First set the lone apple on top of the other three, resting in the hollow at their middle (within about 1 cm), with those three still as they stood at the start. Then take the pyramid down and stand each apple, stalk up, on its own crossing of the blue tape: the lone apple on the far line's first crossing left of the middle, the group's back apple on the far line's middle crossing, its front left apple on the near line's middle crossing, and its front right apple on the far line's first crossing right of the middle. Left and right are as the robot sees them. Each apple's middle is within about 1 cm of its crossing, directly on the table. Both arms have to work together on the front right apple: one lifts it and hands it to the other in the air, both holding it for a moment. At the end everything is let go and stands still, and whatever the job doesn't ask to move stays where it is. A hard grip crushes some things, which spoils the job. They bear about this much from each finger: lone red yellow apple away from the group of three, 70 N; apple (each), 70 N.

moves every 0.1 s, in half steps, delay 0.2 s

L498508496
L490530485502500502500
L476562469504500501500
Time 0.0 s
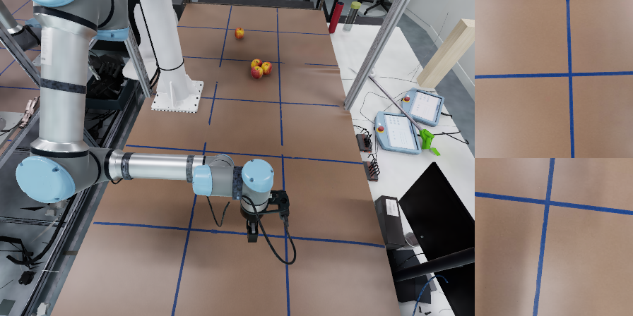C556 R512700318498600495502495400087 L556682734504600500490500401087

L455598449506500503500
L435628430508500503500
L410652412509500505500
L387662399508500503500
L365664390506500503500
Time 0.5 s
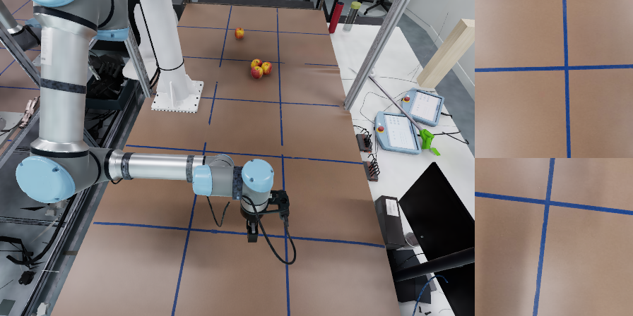C556 R512700318498600495502495400087 L551693729503600502490502401087

L347654386
L333638386498498502500
L327616393
L331592402492498501500
L344568415490498501500
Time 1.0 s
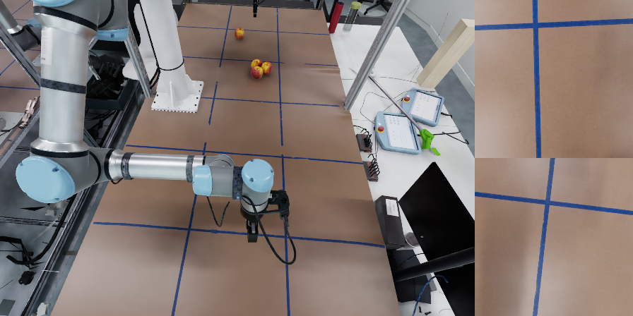C556 R512700318498600495502495400087 L531717713501600505490505401087

L368548430490498501500
L401530448492498501500
L435516468494498503500
L461508481
L481502490
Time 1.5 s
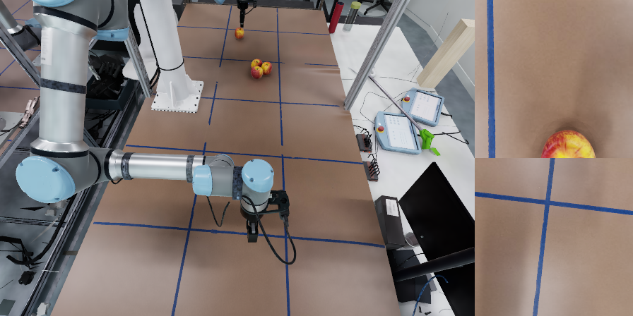C556 R512700318498600495502495400087 L510728700501600501491501400087

L491500495
L496500497
hold
hold
hold
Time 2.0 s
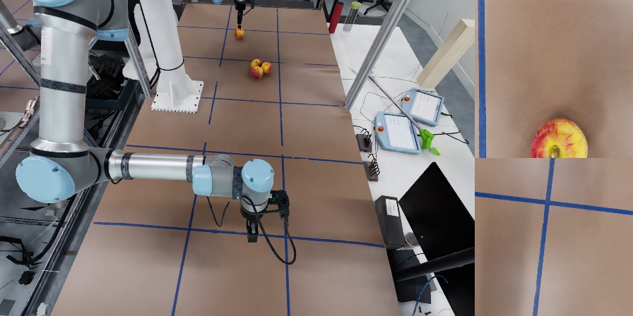C556 R512700318498600495502495400087 L506728698500600500492500400087

hold
L500510500
L500524502
L500534502
L500544502
L502536500
L502538500
L502540500
L502544500
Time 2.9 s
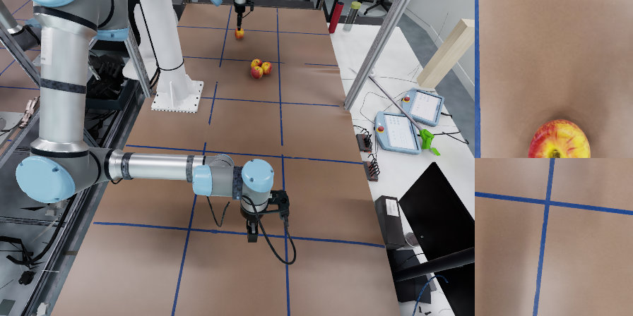C556 R512700318498600495502495400087 L506733699499600500492500400087

L502548500
L502538500
L502536500
L502534500
L502530500
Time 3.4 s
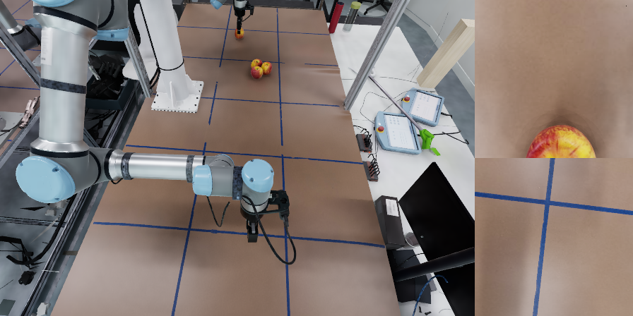C556 R512700318498600495502495400087 L505739699499600500492500400087

L502528500
L502520500500500498460
L502512500500500498460
L502508500500500498460
L502504500
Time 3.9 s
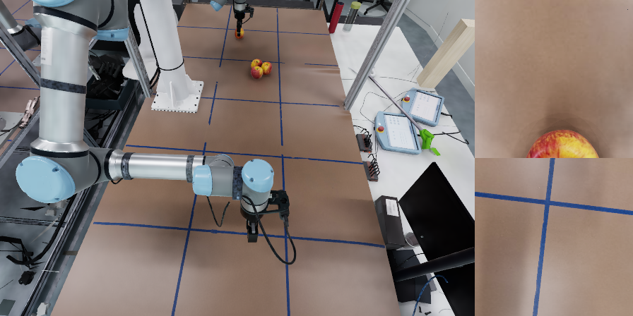C556 R512700318498600495502495400087 L505743699500600500492500400087

L502504500500500500460
L502504502502500500460
L502502502502500500460
L502502502502500500460
L502502502
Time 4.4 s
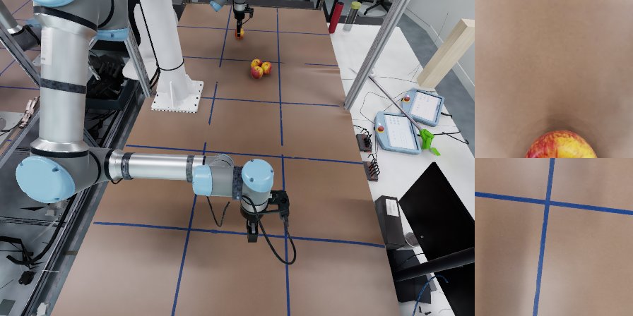C556 R512700318498600495502495400087 L505743699500600499491499400070

L502502502
L502502502
L502502502
L502490502
L502478502
L502468504
L500458502
L500454502
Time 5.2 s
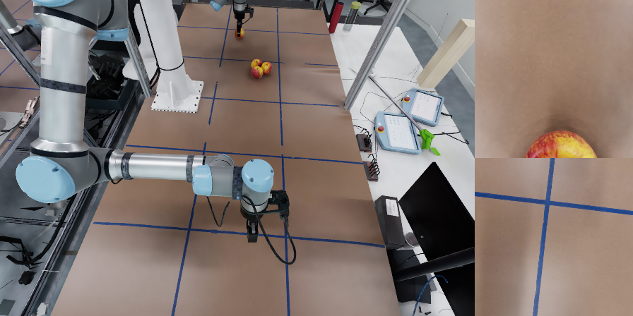C556 R512700318498600495502495400087 L505742698500600500491500400070

L500464502
L500462502
L502462502
L502458502
L502454502
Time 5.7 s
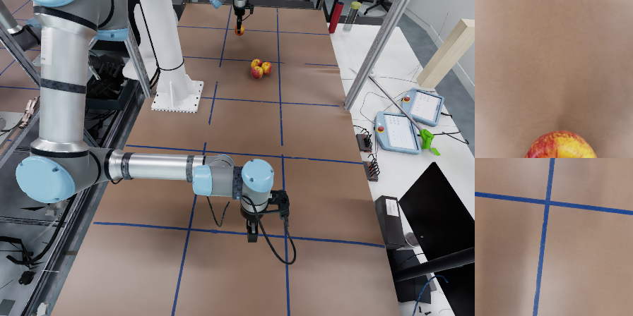C556 R512700318498600495502495400087 L505736699500600500491500400070

L500452502
L500462502
L500474502
L500486502
L502492502
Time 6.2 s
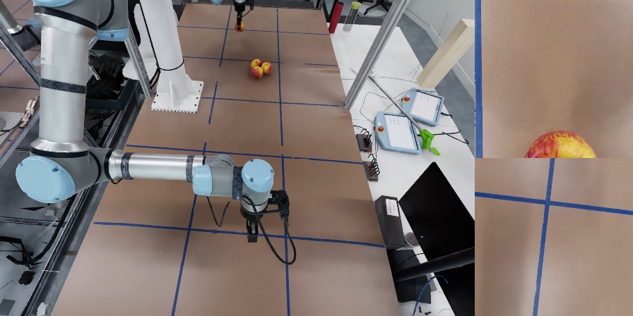C556 R512700318498600495502495400087 L505730699500600500491500400070

L502496502
hold
hold
hold
hold
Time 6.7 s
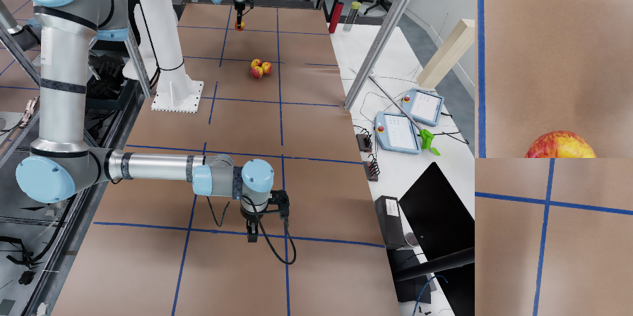C556 R512700318498600495502495400087 L506729699500600500491500400070

hold
L508504487
L532510452
L568518397
L603524328
L629522258
L607516293
L609504246
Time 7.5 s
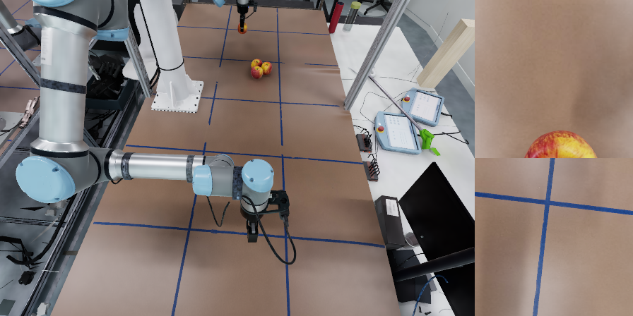C556 R512700318498600495502495400087 L515731685500600501492501400070

L577498309
L578486256
L575468210
L557470259
L548452226
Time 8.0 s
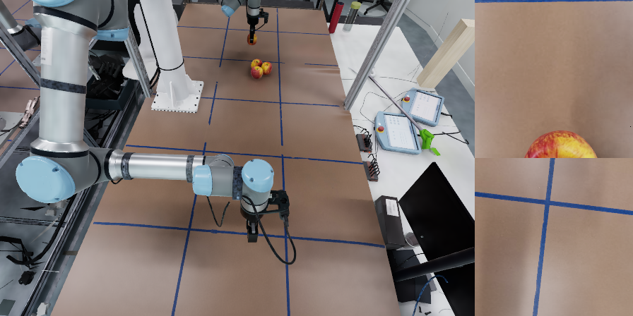C556 R512700318498600495502495400087 L529731651500600501492501400070

L529460299
L521446278
L510436273
L502430278
L497438315
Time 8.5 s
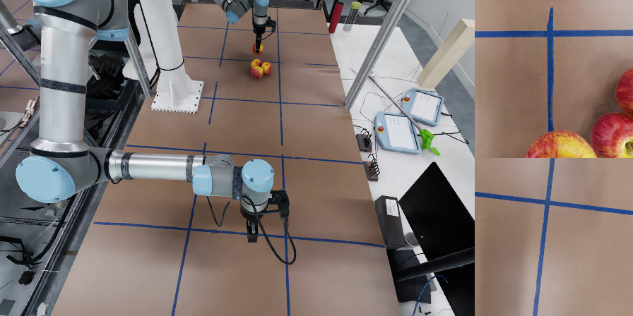C556 R512700318498600495502495400087 L536725615500600501492501400070

L494454372
L495472424
L497484458
L497492478
L499496488
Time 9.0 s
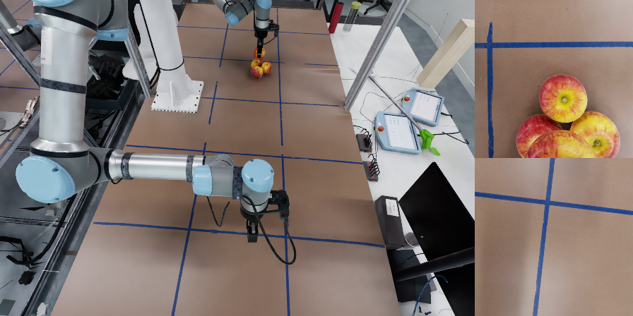C556 R512700318498600495502495400087 L535718593500600501492501400070

L497498494
L498498496
hold
hold
hold
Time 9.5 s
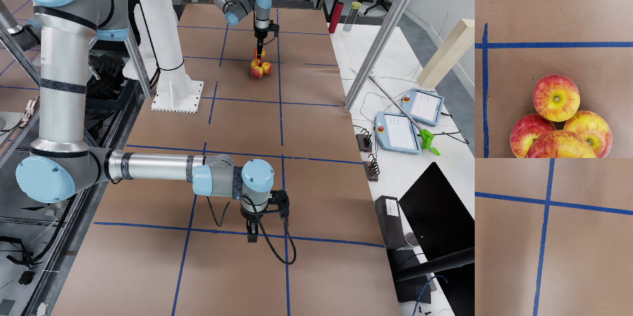C556 R512700318498600495502495400087 L535717592500600500492500400070

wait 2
L508512501
L514522500
L520532500
L524538497
L520534498
L516532498
L510530499
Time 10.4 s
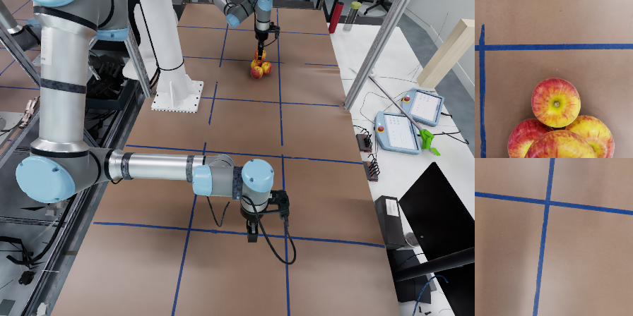C556 R512700318498600495502495400087 L537721592500600500491500400070

L506530499
L502532500
L502528500
L500526500
L500520500
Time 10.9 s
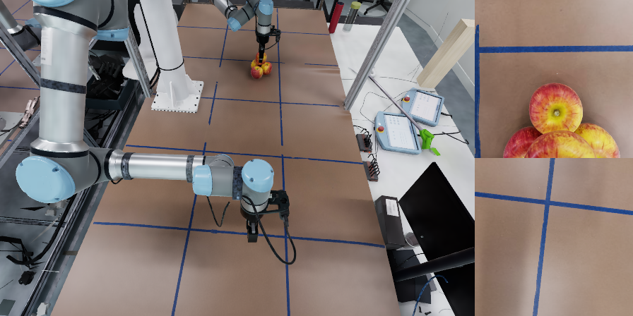C556 R512700318498600495502495400087 L538725591500600500491500400070

L500516502
L500510502
L500508502
L500508504500500502517
L500506504500500502517
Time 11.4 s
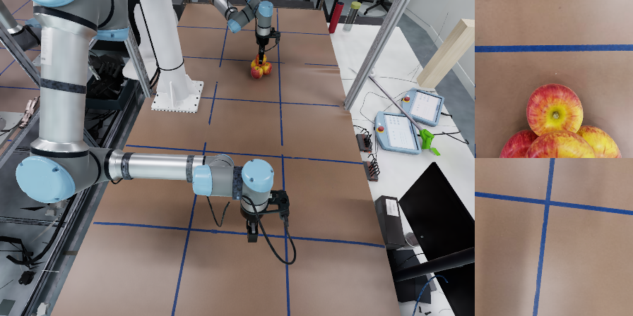C556 R512700318498600495502495400087 L538727591500600500491500400070

L500506504500500500517
L502504504500500500518
L502502504500498500515
L500502504
L500502504
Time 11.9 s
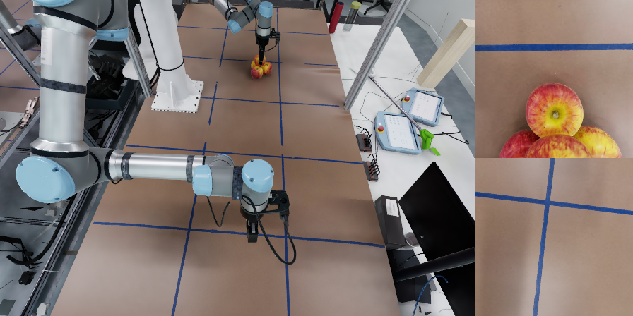C556 R512700318498600495502495400087 L538727591500600500491500400087

hold
hold
hold
hold
hold
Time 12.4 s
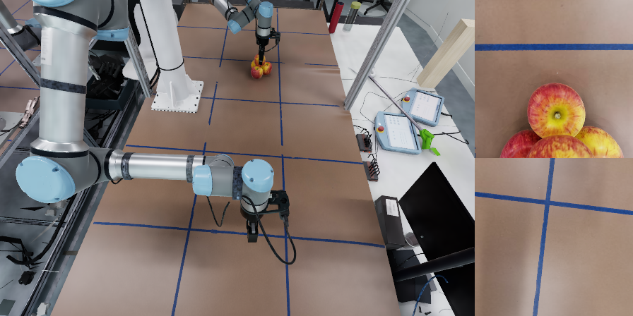C556 R512700318498600495502495400087 L538728592500600500492500400087

L500488498
L500476498
L500464498
L500456498
L500456496
L500454496
L500452496
L500450496
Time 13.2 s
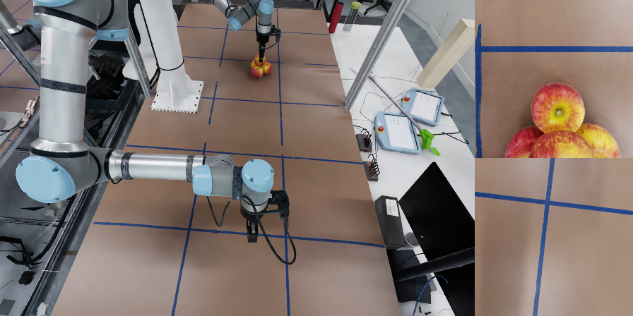C556 R512700318498600495502495400087 L538723592500600500492500400087

L500448496
L500452496
L500464496
L500476496
L500486496
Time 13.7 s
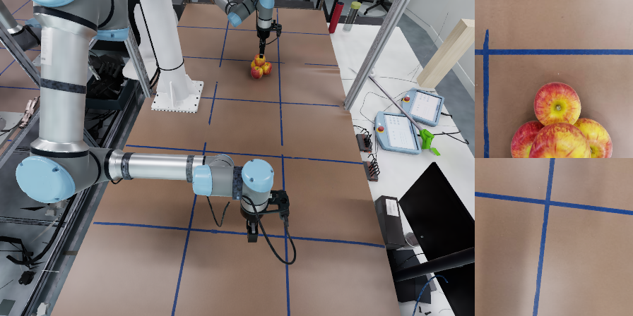C556 R512700318498600495502495400087 L538716592500600500492500400087

L500492496
L500494496
hold
hold
hold
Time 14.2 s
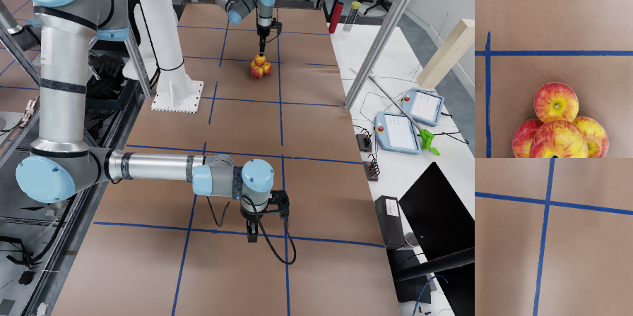C556 R512700318498600495502495400087 L538714591500600500492500400087

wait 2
L500516500
L500528500
L500538500
L498546502
L499550504
L499552504
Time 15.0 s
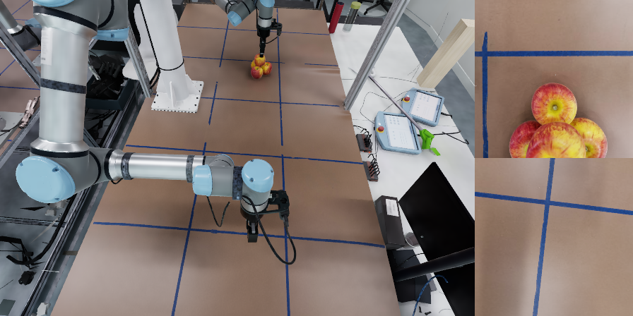C556 R512700318498600495502495400087 L539716591500600500492500400087

L499554504
L499548504
L498546502
L498542502
L498536502
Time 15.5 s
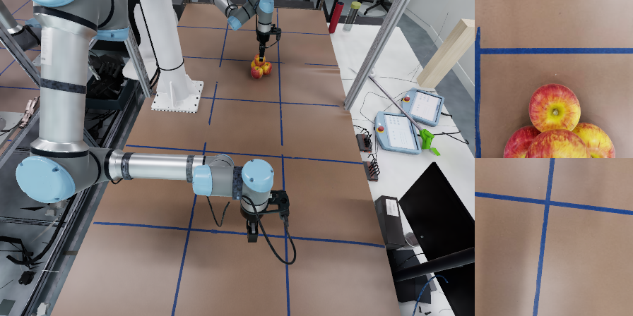C556 R512700318498600495502495400087 L539723591500600500492500400087

L499532504
L499522504502500500460
L499516504502500500460
L499510504502500500460
L498506502
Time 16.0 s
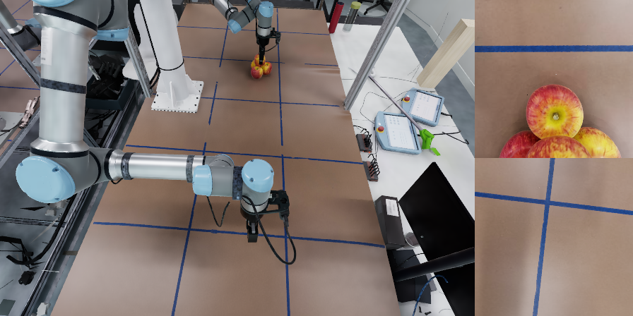C556 R512700318498600495502495400087 L539727591500600500492500400087

L496506502500500500460
L496504502500500500460
L496504502500500502460
L496504502500500502460
L496504502
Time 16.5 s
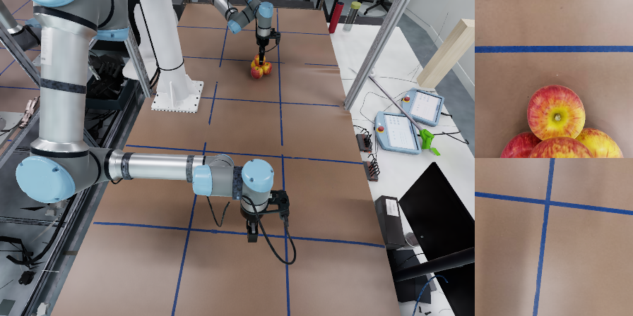C556 R512700318498600495502495400087 L539728591501600500492500400071

L496504502
L496504502
L496504502
L496492500
L496480500
L496468502
L498456500
L502450500
L502448500
L502452500
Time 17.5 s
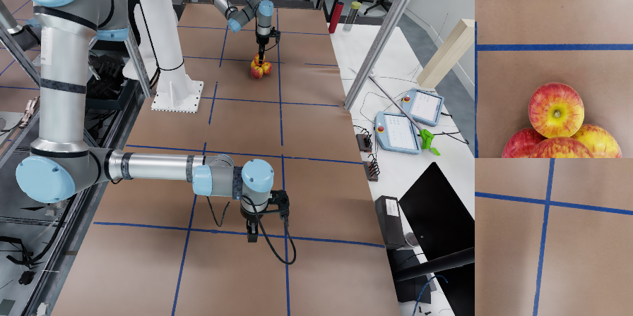C556 R512700318498600495502495400087 L538725592500600500492500400071

L502464500
L502474500
L502484500
L502490498
L502494498
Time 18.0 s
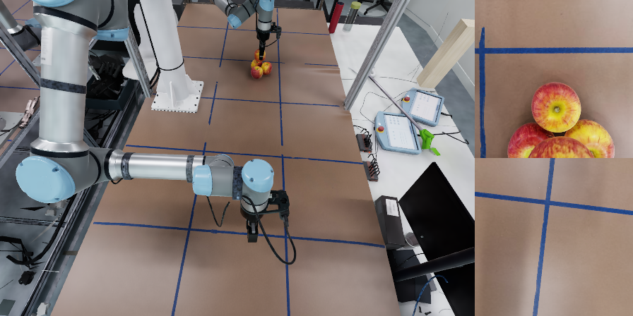C556 R512700318498600495502495400087 L538719592500600500492500400071

L500496498
hold
hold
hold
hold
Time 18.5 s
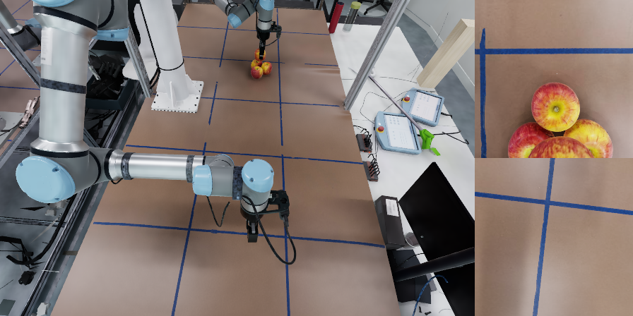C556 R512700318498600495502495400087 L538718591500600500492500400071

L522510515
L573530553
L636554606
L688572662
L661560643
L661556661
L628544639
L592530603
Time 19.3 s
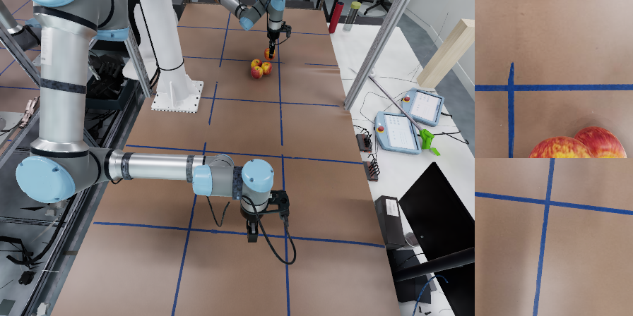C556 R512700318498600495502495400087 L559726608500600500492500400071

L557520569
L531510538
L515506520
L507504509
L503502506
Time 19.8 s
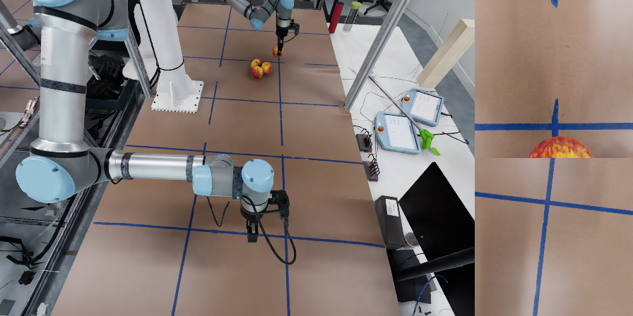C556 R512700318498600495502495400087 L570730621500600500492500400071

hold
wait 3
L504512500
L508524499
L512534499
L513542494
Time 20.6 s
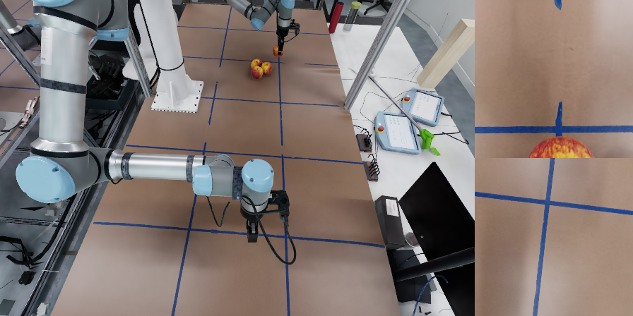C556 R512700318498600495502495400087 L571731622500600500492500400071

L513546494
L513542494
L509538495
L505534495
L501534496
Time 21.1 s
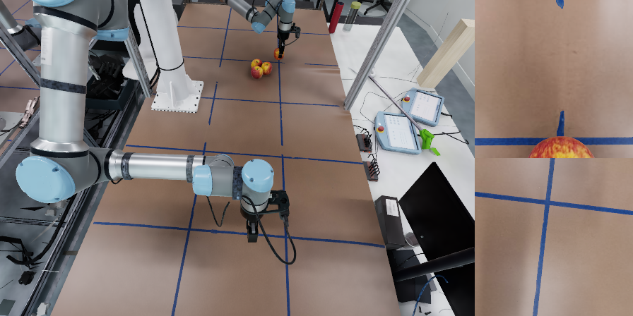C556 R512700318498600495502495400087 L573736622500600500492500400071

L500534496
L500530496
L498524496
L498518496500500500517
L498514496500500500517
